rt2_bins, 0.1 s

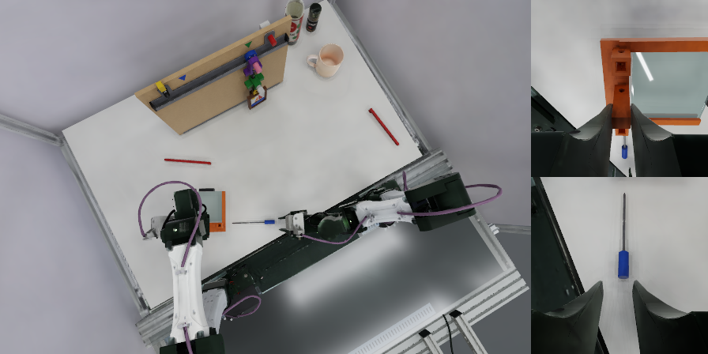R 95 27 46, 41 84 -35, 90 -43 0, 31. L 214 250 93, 11 25 -96, 89 -46 -2, 18. Camera 166 55 958, 10 -6 -99, -49 -87 1

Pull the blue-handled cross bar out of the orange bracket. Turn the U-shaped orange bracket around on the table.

0 128 128 128 127 129 129 165 128 128 128 128 128 128 255
